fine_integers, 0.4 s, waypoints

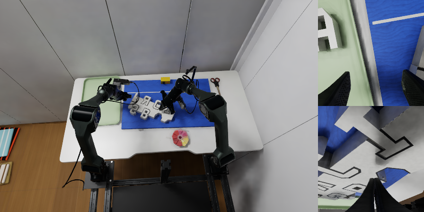R 340 -33 73, -17 51 -84, -95 -31 0, 0. L 431 220 86, 36 -5 -93, -17 -99 -1, 57. Camera -169 14 1057, 47 -3 -88, -6 -100 0
33962,-3272,7349,-22146,16020,6521,0,43069,21951,8614,30580,-2576,5753,5725

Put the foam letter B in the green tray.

33948,-3278,7350,-22160,16000,6497,0,36287,14195,9237,30396,-4879,4528,5810
